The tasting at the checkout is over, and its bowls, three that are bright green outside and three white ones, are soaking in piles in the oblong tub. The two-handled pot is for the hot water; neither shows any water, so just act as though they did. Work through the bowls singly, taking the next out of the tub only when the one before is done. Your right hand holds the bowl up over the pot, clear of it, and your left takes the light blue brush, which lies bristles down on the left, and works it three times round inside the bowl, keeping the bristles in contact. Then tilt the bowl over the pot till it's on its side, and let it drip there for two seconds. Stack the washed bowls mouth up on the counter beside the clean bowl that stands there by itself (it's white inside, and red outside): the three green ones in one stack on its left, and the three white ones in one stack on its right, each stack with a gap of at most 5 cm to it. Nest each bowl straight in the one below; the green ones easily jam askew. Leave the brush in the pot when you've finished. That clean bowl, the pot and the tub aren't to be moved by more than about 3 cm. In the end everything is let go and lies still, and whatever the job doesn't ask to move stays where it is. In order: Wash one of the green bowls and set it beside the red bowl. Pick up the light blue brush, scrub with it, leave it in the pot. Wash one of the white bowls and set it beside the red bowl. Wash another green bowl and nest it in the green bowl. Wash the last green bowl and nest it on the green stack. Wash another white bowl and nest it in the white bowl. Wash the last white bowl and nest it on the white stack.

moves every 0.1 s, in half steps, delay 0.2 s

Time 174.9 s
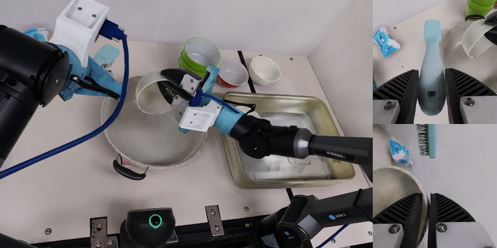C554 R528632366423512562515408536009 L488614344514575565597502476031

R512488482516498503492 L492494511503494496490
R514490482516498503492 L497496507
R513490484515500505492 L497496507
R513490484515500505492 L495498507
R513490484516500503492 L495498507
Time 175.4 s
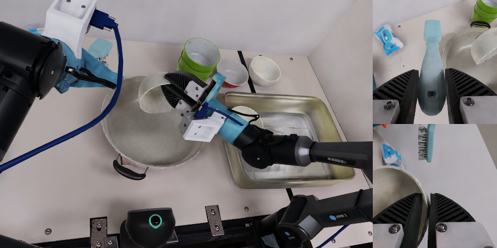C554 R529630363421504562517405527009 L487614345514574566598500479031

R512494488512500502492 L495498505
R509498494508500501492 L495500503
R507500497 L497500504
R505500497
R504504499
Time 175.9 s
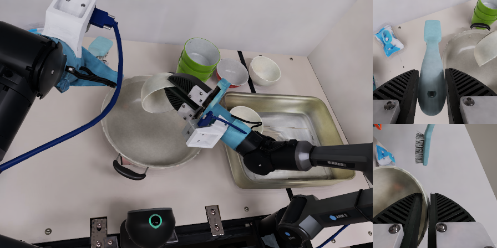C554 R531628361421498561519404521009 L487613346514574566598500480031

R504506499
R502504498
hold
hold
hold
